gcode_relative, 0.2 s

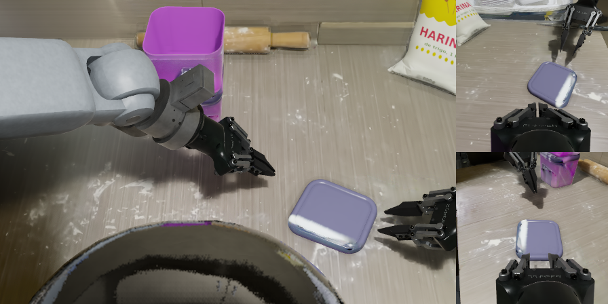R 406 -233 52, 31 69 -65, 91 -42 -1, 33. L 481 -57 74, 5 -68 -73, -100 -7 -1, 5. Camera -24 -19 845, 58 3 -82, 2 -100 -2

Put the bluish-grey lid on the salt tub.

T1 G91 G1 X-0.1 Y-3.2 Z-5.7 A-0.8 B-0.1 C-0.4 S32.8
T2 G91 G1 X-1.4 Y-8.4 Z-11.9 A-3.0 B0.1 C0.0 S0.0
